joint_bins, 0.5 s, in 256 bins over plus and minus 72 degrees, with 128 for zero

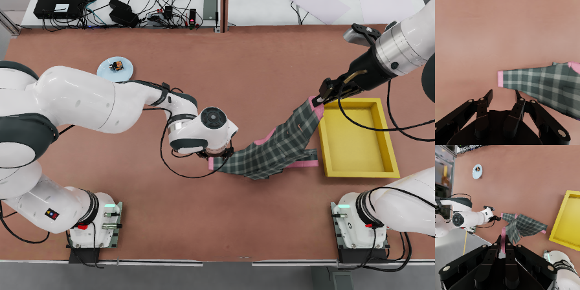R joints 26 -49 7 -137 28 101 17, 226 -233 496, 0 44 -90, 21 -88 -43, 11. L joints -30 17 -37 -132 18 144 -82, 198 41 109, 0 0 -100, 1 -100 0, 59. Camera -101 26 1038, 36 1 -93, 0 -100 -1

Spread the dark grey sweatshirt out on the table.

128 128 128 128 128 128 128 0 125 138 137 126 141 138 122 169
